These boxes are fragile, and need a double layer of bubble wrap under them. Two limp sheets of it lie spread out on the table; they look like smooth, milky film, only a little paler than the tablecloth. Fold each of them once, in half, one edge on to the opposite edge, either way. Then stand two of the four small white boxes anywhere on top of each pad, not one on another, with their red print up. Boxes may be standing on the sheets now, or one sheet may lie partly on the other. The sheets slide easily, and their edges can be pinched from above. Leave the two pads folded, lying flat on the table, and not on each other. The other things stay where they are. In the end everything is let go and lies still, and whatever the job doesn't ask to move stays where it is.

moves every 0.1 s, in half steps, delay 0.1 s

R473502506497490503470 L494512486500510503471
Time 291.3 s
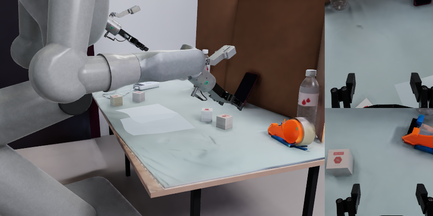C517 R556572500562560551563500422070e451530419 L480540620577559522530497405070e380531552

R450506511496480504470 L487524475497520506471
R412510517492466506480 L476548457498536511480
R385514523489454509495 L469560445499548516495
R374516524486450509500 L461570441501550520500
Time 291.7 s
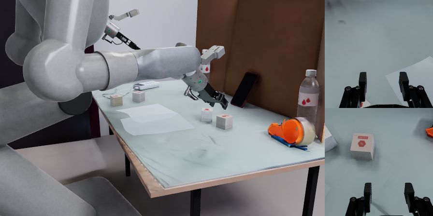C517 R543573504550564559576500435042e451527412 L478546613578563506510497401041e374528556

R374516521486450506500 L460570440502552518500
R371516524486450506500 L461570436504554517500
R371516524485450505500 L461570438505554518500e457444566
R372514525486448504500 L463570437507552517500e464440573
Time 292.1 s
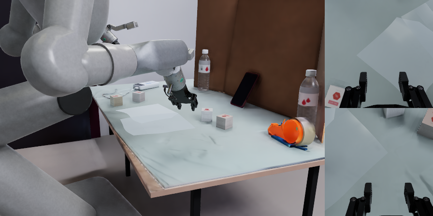C517 R516577509523572565594500466041e457522401 L471559599567571479471498404041e365521566

R374512527486448504500 L456572441511552518500
R375512525484450499500 L460570437511554515500
R375508528486450498500 L464566438511554512500
R385512526487454499500 L469556448509546511500e511464550
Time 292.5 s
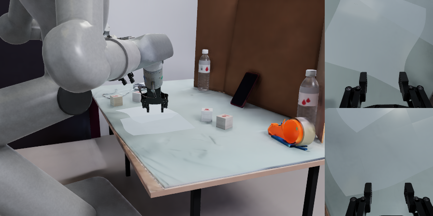C517 R490580514498580560600500503041e466520399 L463574586547579461437500422041e361513577

R401514524489458498500 L474548455509540508500e513462552
R427516518491468498500 L476536473510532507500
R448516515496478499500 L487526478506522505500
R468514509497486497500 L492516485503516503500
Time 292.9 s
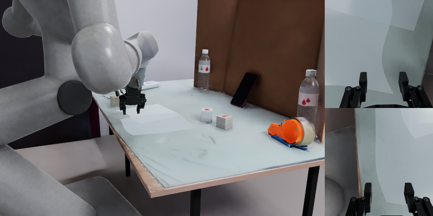C517 R471583517484584552596501529041e474521405 L458583577531584456419500442041e364508584

R476512506499490499500 L495512488503512500500e507478525
R487506502 L497508495e503476524
R496502502 L496502504
hold
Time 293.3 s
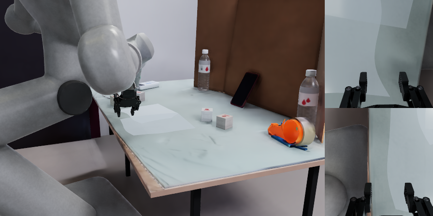C517 R467585518481585550594500534041e476522407 L457585575528585455415500447041e365506587

hold
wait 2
R501522514 L514520491
R500542527 L526540483
R501528520 L520528483
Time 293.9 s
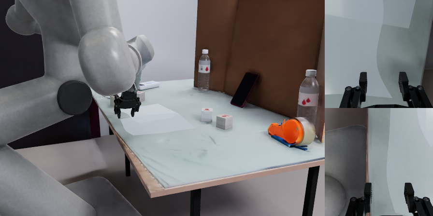C517 R467588520481585550594500535041e475523409 L458588574528585456415500448041e366507586

R500524518 L518524486e519504506
R498530520 L518530486e520504507
R495530520 L512532487
R498518511 L511518491
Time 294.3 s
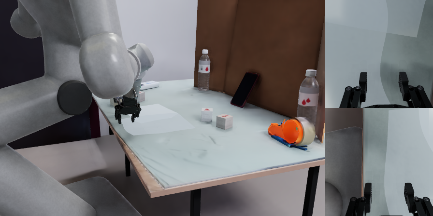C517 R466594524481585550594501534041e474526413 L462594571528585455415500447041e370510586

R499514510 L507514490
R498516511 L508516491
R496516510 L507518490
R498512509 L507514493e509498505
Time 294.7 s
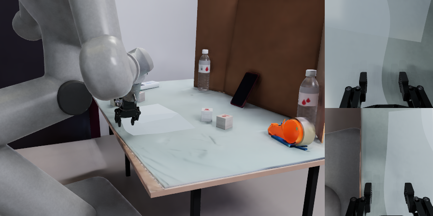C517 R466597526481585550594501534041e473527416 L463597570528585455415500447041e372511585

R499510507 L504512493e509496508
R499510507 L501510499
R499510507 L503510497
R499510507 L505512494
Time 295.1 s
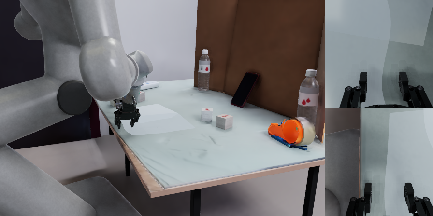C517 R465600527481585550594501534041e473528417 L464599568528585455415500447041e374512586

R500506506 L503508494
L503504497
hold
hold
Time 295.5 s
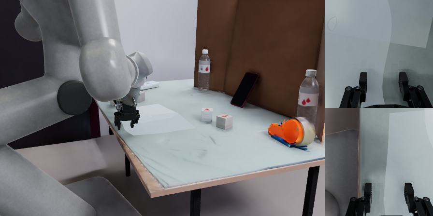C517 R465601528481585550594501534041e472528418 L464600568528585455415500447041e374512585

hold
hold
R500500500500500500460 L500500500500500500460
R500500500500500500460 L500500500500500500460
R500500500500500500472 L500500500500500500473
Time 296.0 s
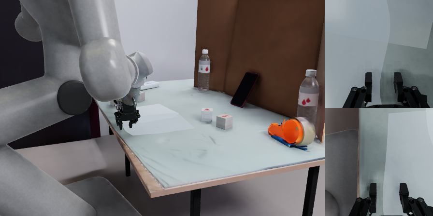C517 R465601528481585550594500534019e472528418 L464600568528585455415500447018e374512585

R500500500500500500491 L500500500500500500493
R500500500500500500493 L500500500500500500493
R500500500500500500493 L500500500500500500493
R500500500500500500493
R506492481 L496494504
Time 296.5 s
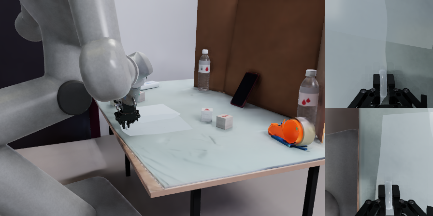C517 R465601528481585550594500534008e472528417 L464600568528585455415500447009e374512585

R512486463 L495486509
R519490434 L488488516
R524498414 L486494522
R523502418 L484500521
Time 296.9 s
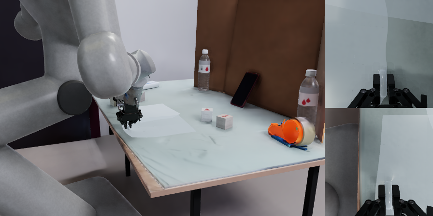C517 R468599520481584551594500535008e474524410 L463599570528585455415501448009e373511586

R518502435 L485500519
R512500457 L488500513
R508500467 L489500512
R502498483 L493500507e499490510
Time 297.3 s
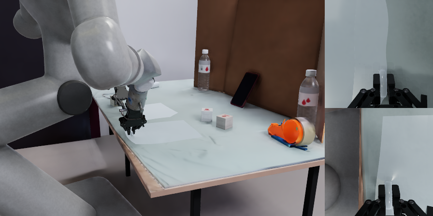C517 R472599508481585550594500535008e475519401 L462599573528585455415501448009e372510587

R500498494 L495500506e500490508
L497500506
hold
hold
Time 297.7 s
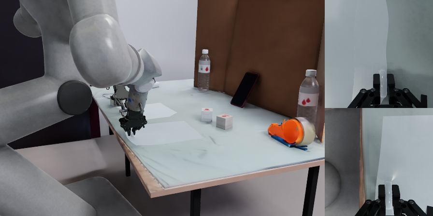C517 R472599507482585550594500535008e475518399 L461599573528585455415500448009e372509588

hold
hold
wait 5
R504476501 L504482501
R509452502 L507462504
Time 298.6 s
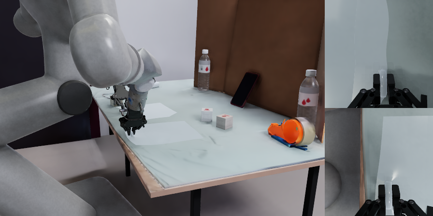C517 R472598507481585550594501534008e475517399 L461598574528585455415500447009e372508588

R526428510 L519440509
R538414515 L529428513
R556416521 L544428520
R566424525 L552434526
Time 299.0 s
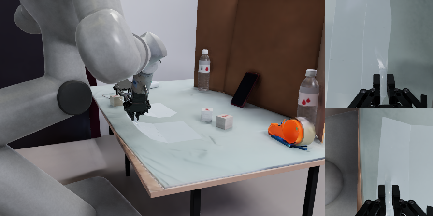C517 R477584508480585549594502534008e480515398 L464587576527585455415499447008e373506591

R582436528 L565444529e550490526
R590446532 L571454532e561490525
R598466532 L574470537
R601478534 L580480534
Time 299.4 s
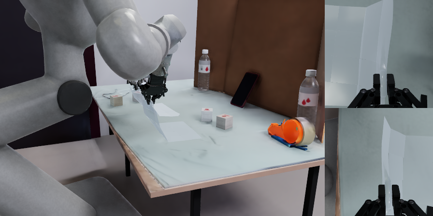C517 R491572513480585549594502535008e489514403 L476577582527585455415500447008e383504595

R600494536 L581496533
R600506536 L581506533e588492507
R594524533 L575520530e591488504
R591536531 L573528536
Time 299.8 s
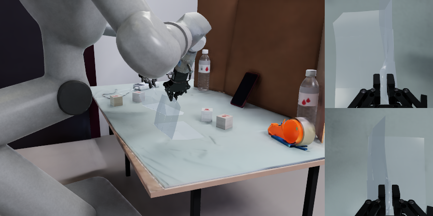C517 R511572519481584550594501535008e497514412 L491578589528585455415500447008e399505595

R581552527 L565544526
R574562526 L561552519
R558574520 L545556513
R546578517 L536556508
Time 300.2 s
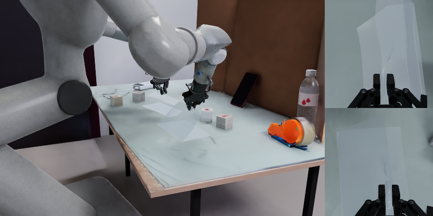C517 R526583524481584550594500535008e501515422 L503588595528585455415501448008e418505591

R529568510 L521548503
R516554506 L515534498
R510540504 L510524498
R506528503 L508518497
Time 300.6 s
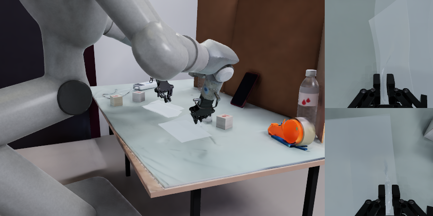C517 R531596526481584550594501534008e501517430 L506597597528585455415501447008e433503584

R503514503 L508508497
R501506501 L503504497
hold
hold
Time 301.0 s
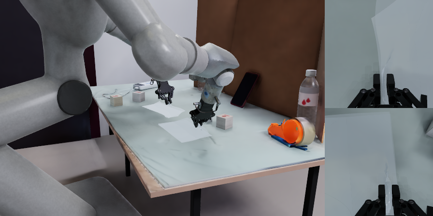C517 R531599526481584550594501534008e500517431 L507599597529585456415501447008e439501580

L503500497
L503500497
hold
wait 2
R501500501500500500540 L500500500500500500540
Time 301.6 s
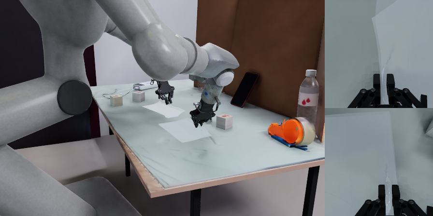C517 R532599526481585550594500534008e500517432 L507598596529585456415501447008e439501580

R500500500500500500540 L500500500500500500540
R500498500500500500540 L500500500500500500540
R500500500500500500535 L500500500500500500534
R501500499500500500522 L500500500500500500521
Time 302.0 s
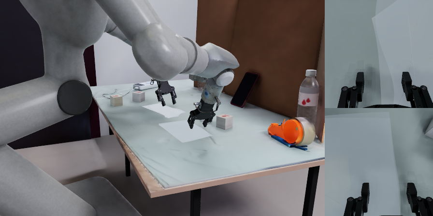C517 R532599526481585550594500534053e501517432 L507598596529585456415501447054e439501580

R500500500500500500512 L500500500500500500511
hold
hold
hold
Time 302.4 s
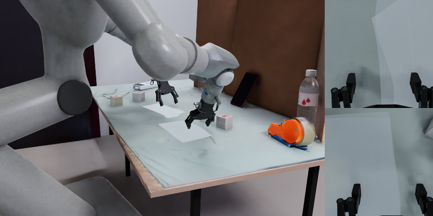C517 R532599526481585550594500534069e501517432 L507598596529585456415501447069e439501580

hold
R501482496 L497476503
R502466491 L493450507
R505444488 L491422519e372520576
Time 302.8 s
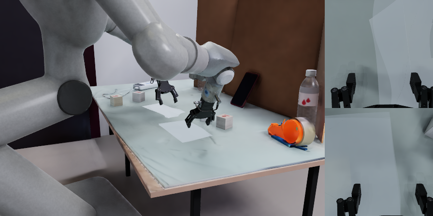C517 R532597526481585550594500535069e501517430 L508596596527585455415500448069e436501582

R504430487 L471406520501498499500e378504573
R510430501500506500500 L451428537503492500500e394492558
R515436513500512500500 L439456550503484500500
R520458537501522499500 L414486563501474501500
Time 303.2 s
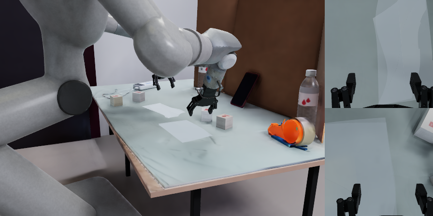C517 R533584524483585549595501531069e502515426 L502580602530585457418501443069e415502594

R525480552500530497500 L403500572501468501500
R521496570500534500500 L391510577503466503500
R524504578499538501500 L391508577503466503500
R521510570499534501500 L397512569502470504500e413472510
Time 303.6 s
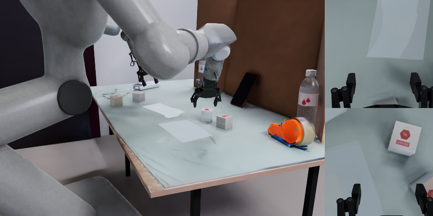C517 R539581535496586551600500508069e501517434 L484580616539586466433501426069e394500599

R516512560500528500500 L408518563500472503500e432474506
R512516540500520500500 L430524548502480504500
R506514532500514503500 L449524532501486501500
R508510521499512501500 L470518521500490500500
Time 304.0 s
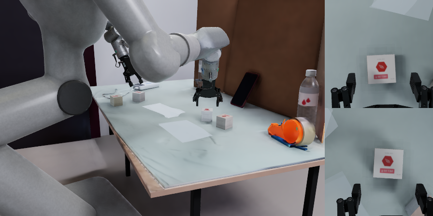C517 R543584545505586550600500490069e497520445 L468583627543586474446501416069e382496600

R505506518500508500500 L474514517501492501500
R502502510 L489506509
R502500504 L495502503
hold
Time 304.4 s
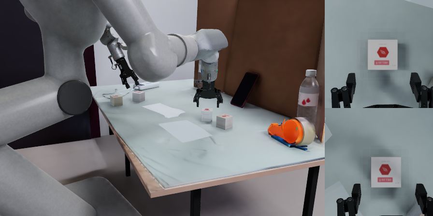C517 R543586548507587550599500485069e496521449 L464585629543587476450501413069e380496599

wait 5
R498522509 L512518492
R498538514 L522534485500502500500
R495540514 L524538479
R498522509 L516522488
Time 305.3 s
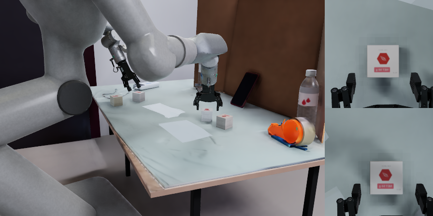C517 R544590550507586550599500485069e495521452 L467589628544587476449501414069e382498599

R498518509 L512518492
R502520510 L511522494
R499518510 L511522491
R500514508 L508518494
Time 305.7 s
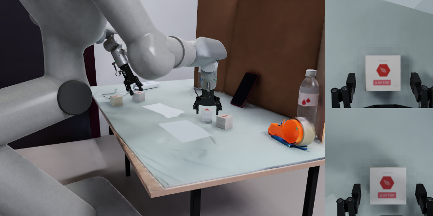C517 R544594552507586550599500485069e495520455 L469593626544587476449501414069e385501598

R499512507 L508514497
R500510506 L505514497
R500510506 L505512497
R500510506 L505512497
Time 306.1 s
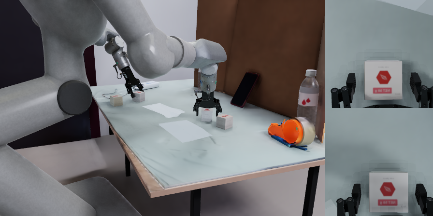C517 R544597553507586550599500485069e495520457 L471596625544587476449501414069e387502597

R500510506 L507512495
R499506504 L505510497
Re510494498 L501506499
Re510494495
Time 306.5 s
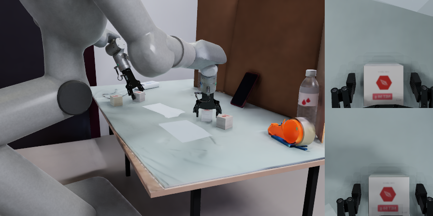C517 R544598554507586550599501485069e495519459 L472598625544587476449501414069e389503597

R504502496
hold
hold
hold
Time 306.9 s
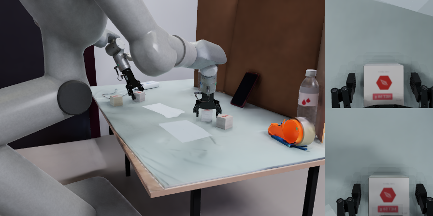C517 R544598554507586550599500485069e496519459 L472598625544587476449501414069e389503597

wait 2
R500500500500500500465 L500500500500500500464
R501500499500500500465 L500500500500500500464
R501500499500500500475 L500500500500500500475
R500500500500500500492 L500500500500500500493
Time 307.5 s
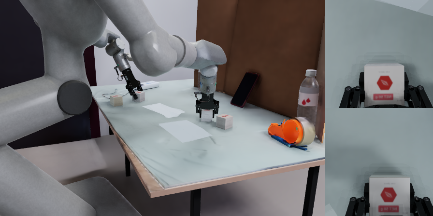C517 R544598554507586550599500485040e496519458 L472598625543587476449501414039e389503597

R500500500500500500495
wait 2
R500474500500500500506 L501480499500500500506
R500448500 L501460499
R493426499 L509444487500504500500
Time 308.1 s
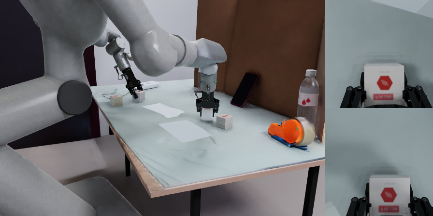C517 R544595553507587549599500485038e496519457 L472596625543587476449501414038e388502597

R484418494 L517444472
R462440477501496499500 L533462454499508499500
R443464465501494499500 L540480444500510500500
R416492444500490503500 L554492425500512500500
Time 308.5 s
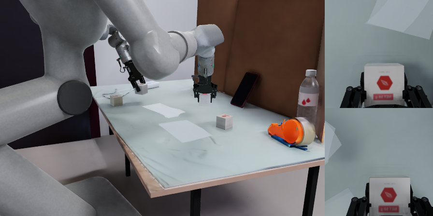C517 R539581550507587550599500486038e496520449 L476587618542587474446501416038e385500598

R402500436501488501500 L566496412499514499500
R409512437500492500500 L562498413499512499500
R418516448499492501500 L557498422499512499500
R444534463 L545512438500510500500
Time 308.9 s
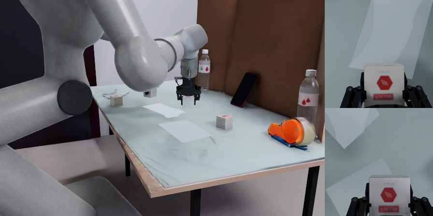C517 R522581539503586550600500493038e490525434 L488587603540587471439501420038e391503597

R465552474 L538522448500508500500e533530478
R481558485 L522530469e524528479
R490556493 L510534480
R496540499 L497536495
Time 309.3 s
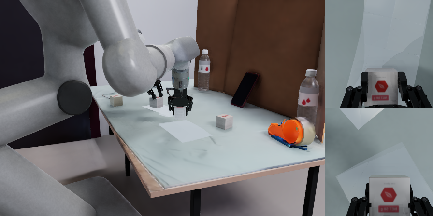C517 R516591535503586550600500494038e485527429 L496590593540586468435502424036e397508594

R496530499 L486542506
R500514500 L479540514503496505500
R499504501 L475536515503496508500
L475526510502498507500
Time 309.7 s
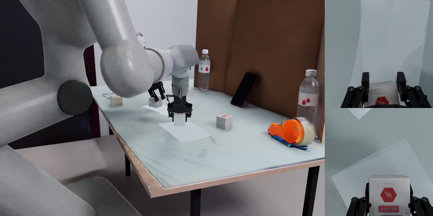C517 R515596534502587550600501494038e483527430 L496594593540586468435502424035e399509592

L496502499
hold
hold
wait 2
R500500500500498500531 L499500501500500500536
